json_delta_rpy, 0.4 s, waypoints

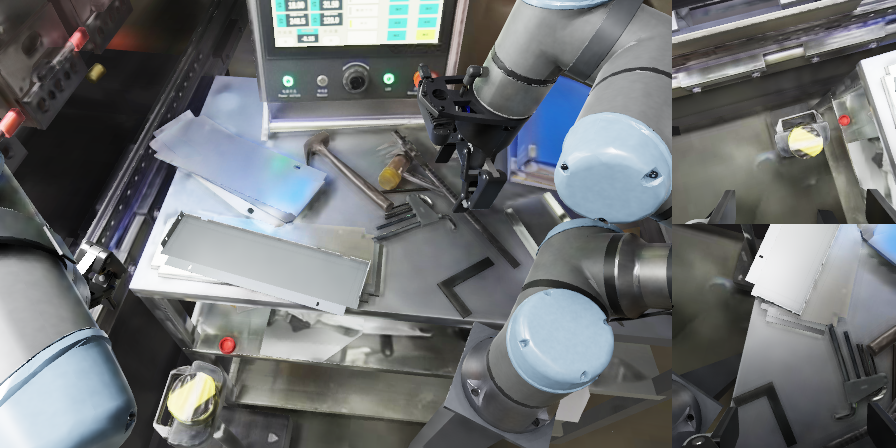R 203 -440 266, 16 5 -99, 59 -81 6, 88. L 468 -15 314, 23 2 -97, 10 -100 1, 88. Camera 155 8 764, 27 -51 -82, -88 -47 0

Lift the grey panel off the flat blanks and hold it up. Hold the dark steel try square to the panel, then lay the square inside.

{"right": {"position": {"x": -64.4, "y": -27.7, "z": -98.2}, "rotation": {"roll": -2.2, "pitch": 7.2, "yaw": 13.2}}, "left": {"position": {"x": 37.5, "y": -154.4, "z": -49.8}, "rotation": {"roll": -0.6, "pitch": 6.1, "yaw": 2.2}}}
